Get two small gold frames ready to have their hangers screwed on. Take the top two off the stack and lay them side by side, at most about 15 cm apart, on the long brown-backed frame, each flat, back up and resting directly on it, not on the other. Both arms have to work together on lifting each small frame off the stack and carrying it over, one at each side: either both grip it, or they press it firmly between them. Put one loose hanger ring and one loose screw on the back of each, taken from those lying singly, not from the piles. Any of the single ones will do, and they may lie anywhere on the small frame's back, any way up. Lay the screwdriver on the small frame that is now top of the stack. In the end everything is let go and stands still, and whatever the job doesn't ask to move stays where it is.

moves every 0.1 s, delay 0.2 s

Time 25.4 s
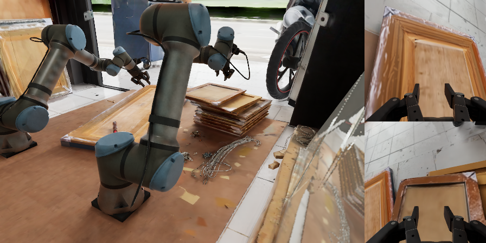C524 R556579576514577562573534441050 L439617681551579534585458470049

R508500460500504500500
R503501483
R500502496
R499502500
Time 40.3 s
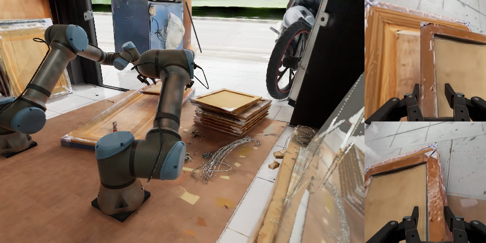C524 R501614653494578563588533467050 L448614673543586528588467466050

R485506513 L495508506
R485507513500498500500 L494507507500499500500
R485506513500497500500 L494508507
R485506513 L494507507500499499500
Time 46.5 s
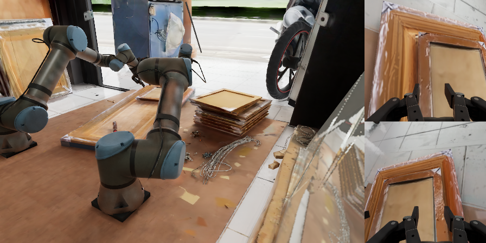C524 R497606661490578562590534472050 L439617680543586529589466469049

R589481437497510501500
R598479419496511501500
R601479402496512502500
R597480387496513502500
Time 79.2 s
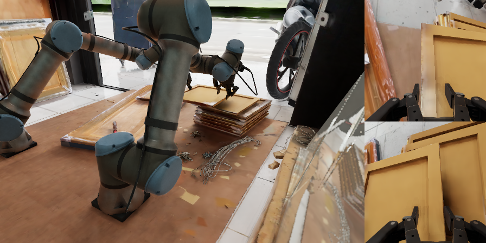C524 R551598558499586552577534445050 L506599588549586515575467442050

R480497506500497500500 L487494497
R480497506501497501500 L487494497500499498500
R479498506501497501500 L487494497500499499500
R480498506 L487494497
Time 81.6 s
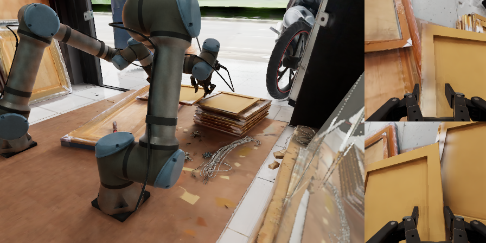C524 R522598565494586551582533453050 L474599591547586520581467451050

R485498504501498500500 L493495498
R484498504 L492495498
R479499505501497500500 L487496498500500499500
R480498505 L487496497
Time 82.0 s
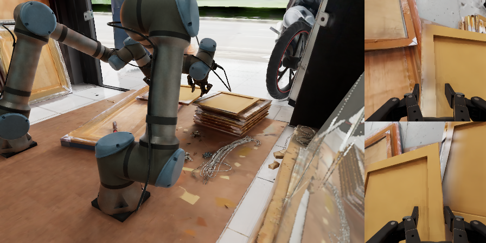C524 R517598566493586551583533455050 L469599592547586521581467452050

R480498505500497501500 L487496498500499499500
R479498505 L487495498
R479499505500497501500 L487496498500499499500
R479498505 L487496498500499499500
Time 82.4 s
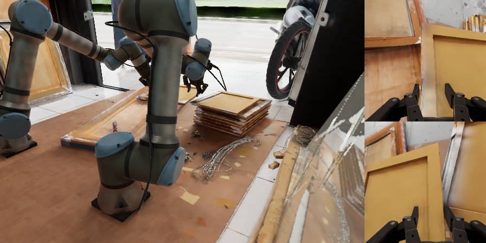C524 R512598568492586551584533457050 L464599592547586521582467454050

R480499505 L487497498
R480500505501498500500 L487498499500499498500
R480501505 L487499499
R480502505501497501500 L488499498500499498500
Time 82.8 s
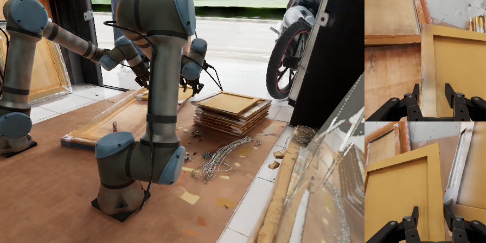C524 R506598569491586551584533458050 L457599592546586523583467455050

R480502505 L488499498
R480502505501497501500 L488499498500499499500
R479503504 L487499498
R480503504500497500500 L488499498500499499500
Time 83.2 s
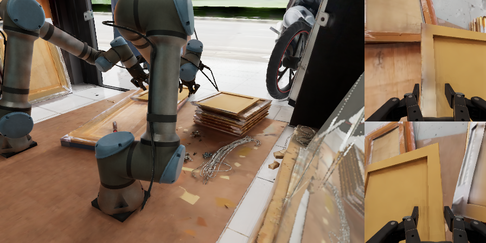C524 R501599571490586551585534460050 L451601593546586523584467457050

R480504505 L487500499
R481504505 L489501499500499498500
R480506505501498501500 L488502498
R481506504 L489503498500499499500
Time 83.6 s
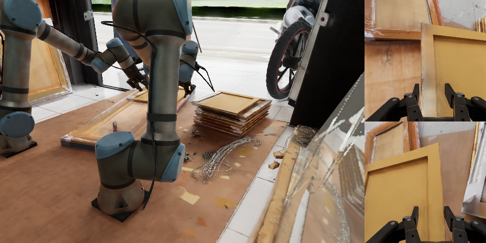C524 R496601572490586550586533462050 L446602593545586524585467459050

R480507504500497501500 L489503498
R480506504 L489503499500499499500
R480506504 L488502499
R481506504501498501500 L489502498500499498500
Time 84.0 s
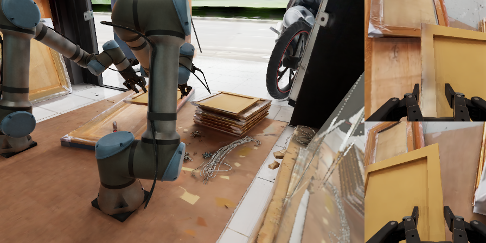C524 R491603574488586550587533463050 L440605594544586525586467460050

R481507504 L489503499
R482508504500497501500 L490505499500499499500
R481509504 L490505499
R482509504 L490505498500499499500
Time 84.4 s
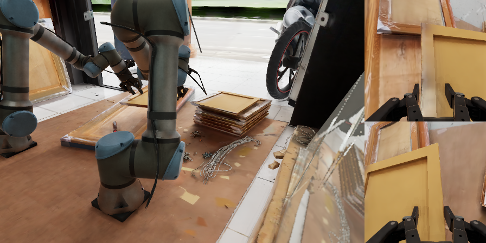C524 R486606575488585551587533465050 L435607594544586526586467462050

R481508504501498501500 L489504499
R481508503 L490505499
R481508504500497501500 L490505499500500498500
R482508504 L490505499500499498500
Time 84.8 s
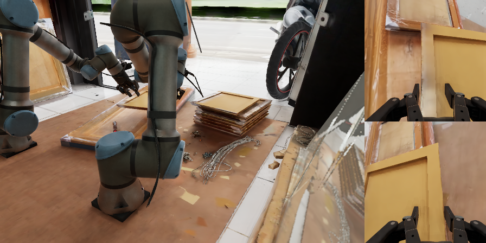C524 R481609576487585550588534466050 L429610594544586526587467463050

R482508504500497500500 L490505499
R482508504 L490505499
R482509503 L490506499500500499500
R482509503500498501500 L491505499500499499500
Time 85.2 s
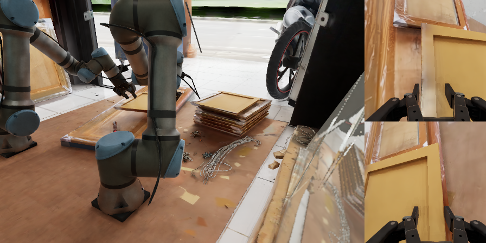C524 R476613577486586549589533468050 L424614595544586527587467465050

R482509503 L491505499
R482509504501497501500 L490506499
R481509504 L489506499501499499500
R485507503 L493504499
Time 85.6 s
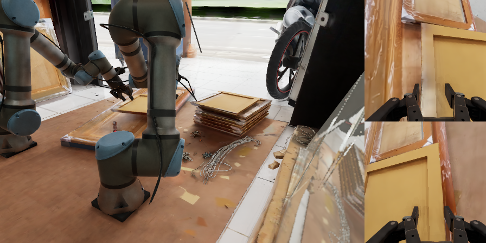C524 R472616578485586549589533469050 L420617595543586528588467466050

R487509502 L496506499
R489511501 L498508500
R488514501500498501500 L497512499
R489512501 L498510499
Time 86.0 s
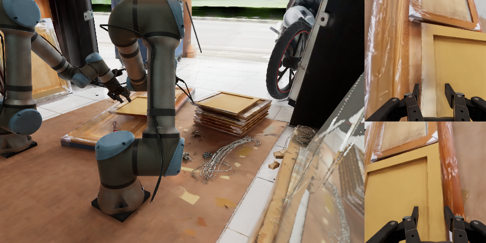C524 R469620579485585550589533470050 L416621595542586529589467468050

R491510501 L500509498
R493509501 L502508498
R495508501 L504506498
R495506500 L504505499
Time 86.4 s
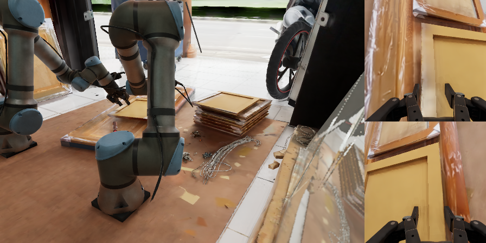C524 R467624580484586549590533471050 L415625595543586529589467467050

R497502499 L502501499
R499500499 L500499500
R501498499 L497496500
R505497498 L495495502
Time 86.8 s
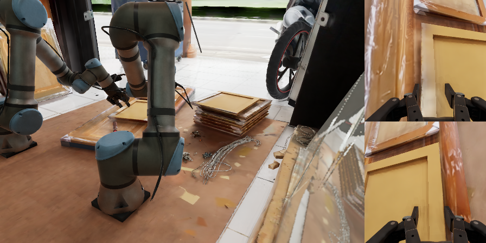C524 R467626580484585549590534471050 L415627595543586529588467467050

R505492498 L495490502
R504486499 L497486501
R501482500 L499482501
R502481500 L500481501
